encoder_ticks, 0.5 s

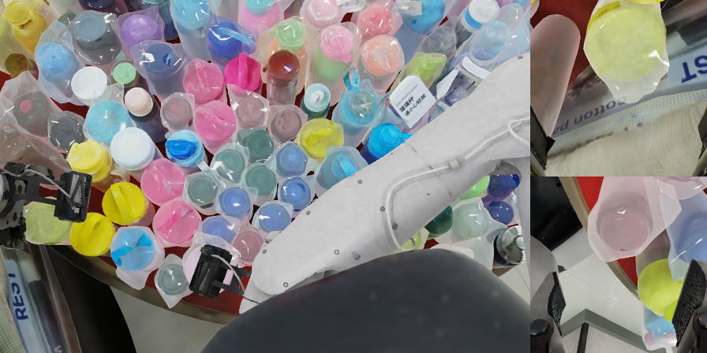R joints 8 -75 -19 -122 9 54 66, 199 -6 185, 0 0 -100, 80 -59 0, 82. L joints 139 51 -113 -91 54 -48 0, 425 327 202, 0 -2 -100, -93 37 0, 108. Camera 194 21 1049, 20 -7 -98, -31 -95 0
2141,1190,1833,659,2152,2665,2801,82,3629,2629,759,1009,2664,1506,2045,108

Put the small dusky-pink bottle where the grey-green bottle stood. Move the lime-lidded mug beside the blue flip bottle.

2151,1182,1824,659,2176,2668,2779,81,3624,2674,813,1003,2706,1558,2099,108
